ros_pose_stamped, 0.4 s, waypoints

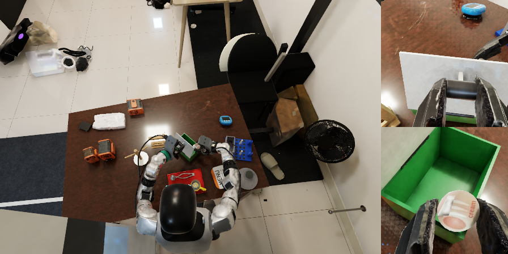R 388 -66 80, 31 82 -48, 94 -34 1, 34. L 372 18 152, 64 -65 -41, -71 -71 0, 28. Camera -32 -31 1135, 46 0 -89, -3 -100 -1
right_pose: {position: {x: 0.3880, y: -0.0663, z: 0.0803}, orientation: {x: -0.702, y: -0.497, z: -0.422, w: 0.288}}
right_gripper: {position: 0.0341}
left_pose: {position: {x: 0.3717, y: 0.0178, z: 0.1524}, orientation: {x: 0.775, y: -0.322, z: 0.502, w: 0.208}}
left_gripper: {position: 0.0278}

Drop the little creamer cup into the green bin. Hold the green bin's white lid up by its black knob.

right_pose: {position: {x: 0.3888, y: -0.0558, z: 0.0875}, orientation: {x: -0.689, y: -0.512, z: -0.423, w: 0.291}}
right_gripper: {position: 0.0474}
left_pose: {position: {x: 0.3719, y: 0.0175, z: 0.1524}, orientation: {x: 0.775, y: -0.322, z: 0.502, w: 0.208}}
left_gripper: {position: 0.0215}
